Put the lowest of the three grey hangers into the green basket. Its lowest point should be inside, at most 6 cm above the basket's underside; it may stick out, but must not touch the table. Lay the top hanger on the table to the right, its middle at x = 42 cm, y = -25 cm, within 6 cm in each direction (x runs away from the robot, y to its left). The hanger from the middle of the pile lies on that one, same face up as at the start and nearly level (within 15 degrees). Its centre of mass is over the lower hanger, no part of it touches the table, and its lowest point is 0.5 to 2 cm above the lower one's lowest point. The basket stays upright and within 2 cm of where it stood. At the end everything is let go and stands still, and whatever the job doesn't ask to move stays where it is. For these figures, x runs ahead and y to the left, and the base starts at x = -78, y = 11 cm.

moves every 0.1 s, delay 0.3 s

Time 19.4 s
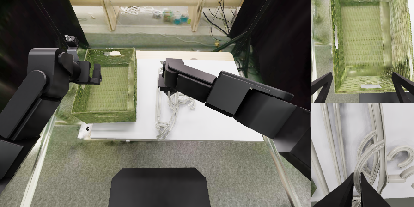C560 R518635337500600500600500492010e573569293 L439597329500590544600500501100e399579247

R503494505
R502495504
R501496503
R500498501
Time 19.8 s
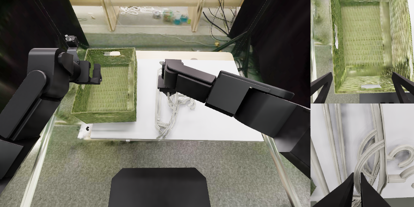C560 R518635336500600500600500493010e573569293 L439597329500590544600500501100e399579247

hold
hold
hold
R512499502
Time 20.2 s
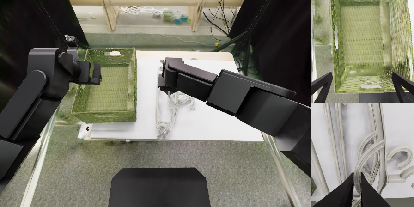C560 R518634337500600501600500493010e574568293 L439597329500590544600500501100e399579247

R523498505
R540498508
R547498510
R553498511
R557499512e541484493
R560501513e540483492
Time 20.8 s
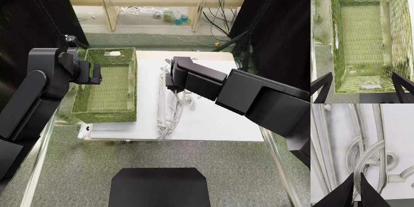C560 R529634339502600501600498495010e581566292 L439597329500590544600500501100e399579247

R564501515
R562509512
R563514510
R559520509498503500490
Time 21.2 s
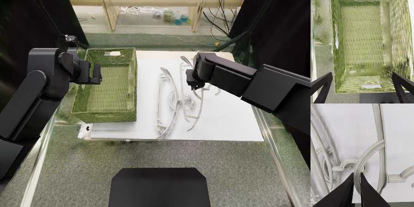C560 R550633344501600502600499496010e596561289 L439597329500590544600500501100e399579247

R555524507498504500490
R539528504498504501490
R528530501498504501490
R515529497498504500491
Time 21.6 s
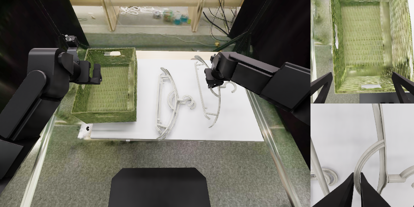C560 R572637349501600502600499498010e605558286 L439597329500590544600500500100e399579247

R504527495498504501490
R490525493497501502490
R486524491497500503490
R490519491497501502491
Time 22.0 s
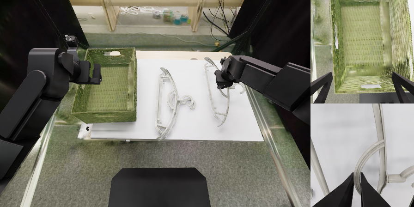C560 R585644353503600504600497495010e605558286 L439597329500590544600500500100e399579247

R493515489497502502490
R491513491497501502491
R490512491497500502491
R490512491498500502491
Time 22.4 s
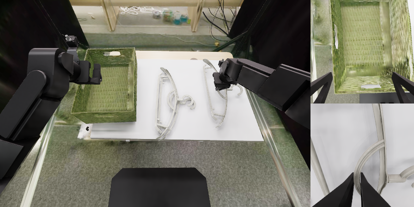C560 R585648353502600504600498495010e602560287 L439597329500590544600500501100e399579247

R489511491498500502491
R490509492498500502491
R493504497
R497500500
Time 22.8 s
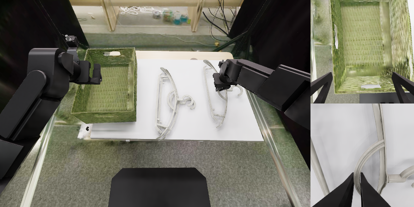C560 R584649352502600502600498494010e602560287 L439597329500590544600500501100e399579247

hold
hold
hold
R501500500500500500517
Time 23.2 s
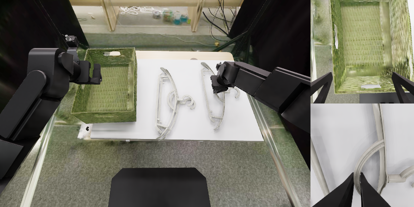C560 R582651351501600501600499495010e601562287 L439597329500590544600500501100e399579247

R501500500500500500517
R501500500500501500515
hold
hold
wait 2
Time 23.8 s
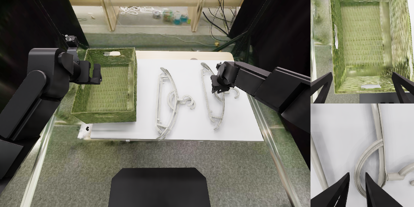C560 R582651351501600501600500494026e601562287 L439597329500590544600500501100e399579247

R500492499
R499483499
R487474499
R483468499
R465467498502498500500
R449469497503497501500
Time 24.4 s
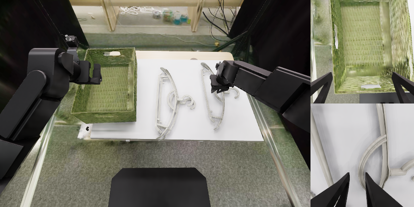C560 R580648349501600500600499493026e602561286 L439597329500590544600500501100e399579247

R436475496503496501500
R427481494502495501500
R420487493502495501500
R424489494503496501500
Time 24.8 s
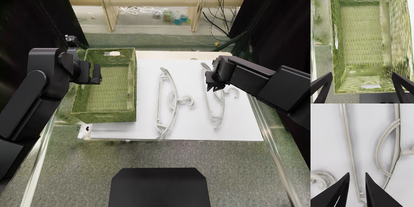C560 R569639346501600499599499488026e602561286 L439597329500590544600500500100e399579247

R431493493502497500500
R435497493502497500500
R445502494502497500500
R457506496
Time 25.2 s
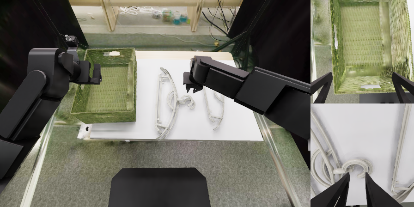C560 R542637342500600499599500489026e590565290 L439597329500590544600500501100e399579247

R477512498
R486517497
R496514497
R500507498
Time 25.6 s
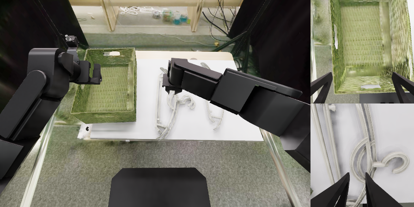C560 R521637340498600501600502492026e576568293 L439597329499590544600500501100e399579247

R502500501
R501499502
R501499502
R501499502
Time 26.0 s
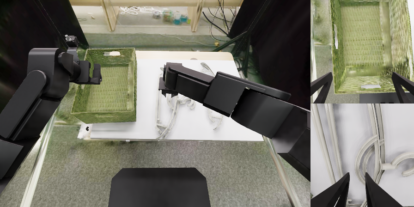C560 R518641338499600500600501491026e571569293 L439597329500590544600500501100e399579247

hold
hold
hold
hold
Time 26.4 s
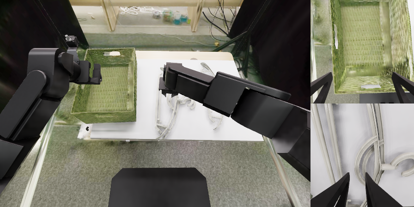C560 R519641338499600500600501491026e571569293 L439597329500590544600500501100e399579247

R498506501
R497514500
R497517497
R498518494
R500515494
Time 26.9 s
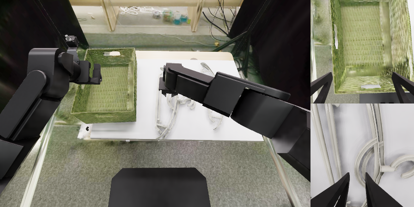C560 R519642340500600502600500492026e571570293 L439597329500590544600500501100e399579247

R500512496
R499507497
R498505496
R498503496
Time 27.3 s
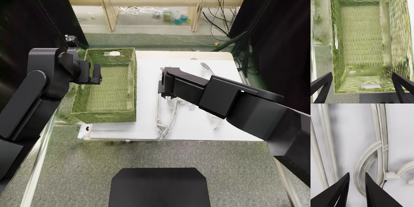C560 R518647339501600502600499493026e568571292 L439597329500590544600500501100e399579247

R498503496
R498503496
R498503496
R498502496499501500474
R498501498499500500474
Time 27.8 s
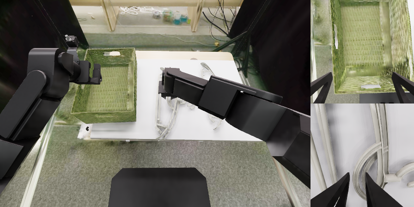C560 R519648339501600502600499493026e568572292 L439597329500590544600500501100e399579247

R498500499500500500487
R500500500500500500489
R500500499500500500489
R501500499500500500489
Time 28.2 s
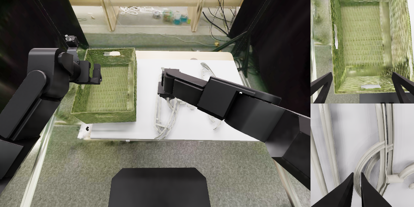C560 R518648339501600502600499492012e568572291 L439597329500590544600500501100e399579247

R500492500
R500483500
R500469502
R504459506
R508467513504499499490
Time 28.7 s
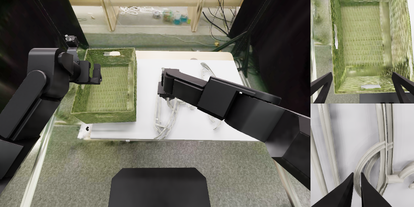C560 R517648337501600500600499491012e568572292 L439597329500590544600500501100e399579247

R508478517505499499490
R507491510504499498490
R507494508503499498490
R507495507503499498490
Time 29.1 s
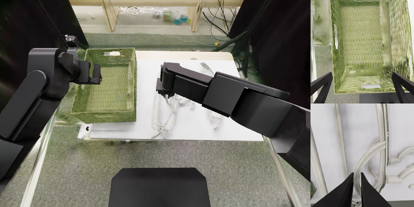C560 R516639336499600498600501491012e571569293 L439597329500590544600500501100e399579247

R508495508
R507494507
R506495507
R502496504
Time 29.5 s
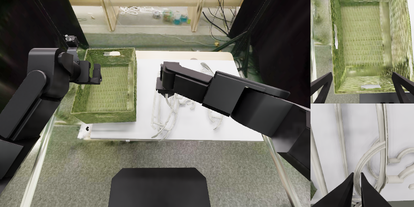C560 R516638336499600499600500492012e571569294 L439597329500590544600500501100e399579247

hold
hold
hold
hold
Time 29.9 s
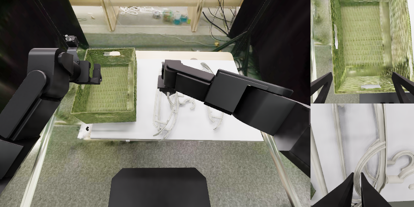C560 R517637338500600501600500492012e572568294 L439597329500590544600500501100e399579247

R512499503
R524497506
R542496511500500500490
R551494515500499501490
R558493516
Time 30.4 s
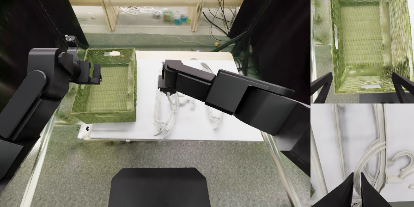C560 R519637338501600501600499493012e574567294 L439597329499590544600500501100e399579247

R561493518500500501490
R562494518
R563497518499500501490
R566501518
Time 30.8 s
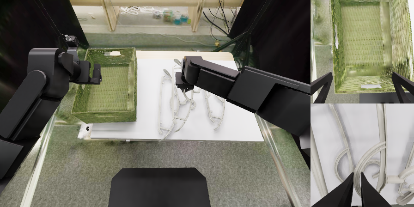C560 R540636343501600502600499497012e588564292 L439597329500590544600500501100e399579247

R569503519500502500490
R560506516
R551509514499504500490
R533513509499503501490
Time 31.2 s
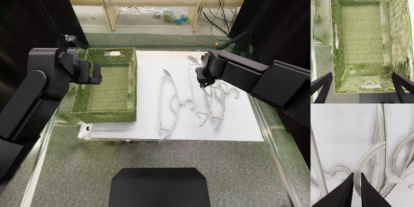C560 R563635349500600501600500503012e600558289 L439597329500590544600500501100e399579247

R524515507499504500490
R510510503499503501490
R501505502499503501490
R491501502
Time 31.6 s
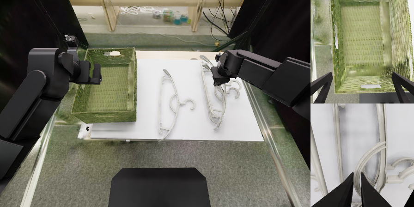C560 R580639354502600501600498503012e604556288 L439597329500590544600500501100e399579247

R489501502
R489501502
R489501502
R491500502
R496500501
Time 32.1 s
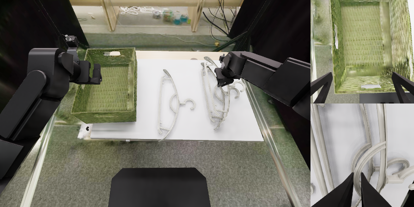C560 R584641354503600500600497500012e604556288 L439597329500590544600500501100e399579247

hold
hold
hold
hold
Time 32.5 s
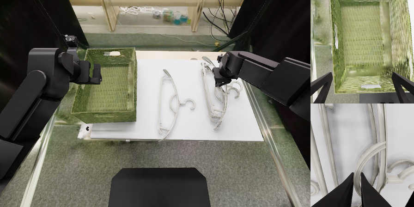C560 R582641354501600500600499500012e603556288 L439597329500590544600500501100e399579247

R498506502500499501490
R497512504
R498514502
R499512500
R502510498
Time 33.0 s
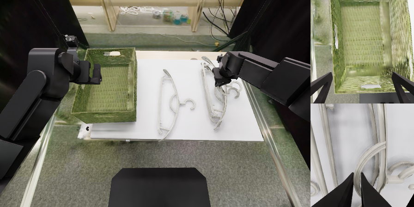C560 R582642355500600501600500501012e602557289 L439597329500590544600500501100e399579247

R503510497
R501508496
R499506496
R499505496
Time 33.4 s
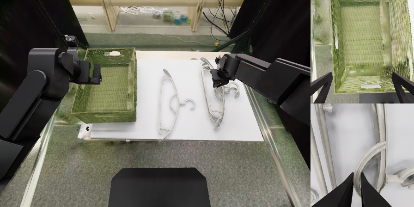C560 R581645356500600501600500501012e599558290 L439597329500590544600500501100e399579247

R499505496
R499505496
R498504496
R499503496
